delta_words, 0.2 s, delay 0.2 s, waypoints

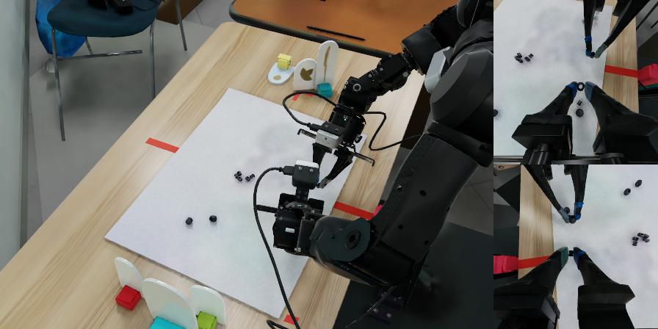R 145 819 716, -40 67 -63, -84 0 54, 7. L 109 824 662, 17 63 76, 97 0 -23, 13. Camera 870, 0 73 69, 100 0 0

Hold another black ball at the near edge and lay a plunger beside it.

R left 3 down 9 near 13 tipaway 0 close 7 L right 15 down 22 away 6 cw 5 close 13
